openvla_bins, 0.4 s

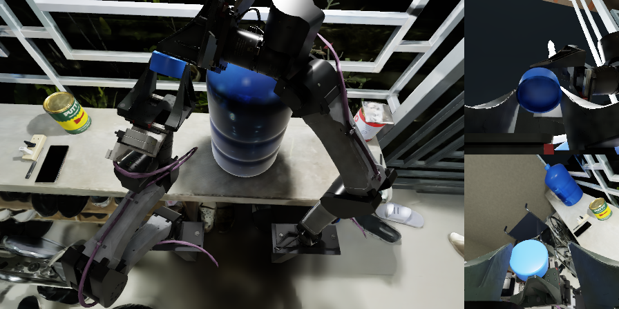R -100 -186 425, -94 -34 6, 15 -24 96, 87. L -110 -155 419, 22 -69 -69, 94 33 -2, 57. Camera 870, 2 -49 -87

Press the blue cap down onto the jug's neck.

122 135 128 128 128 129 255 128 128 128 128 128 128 112
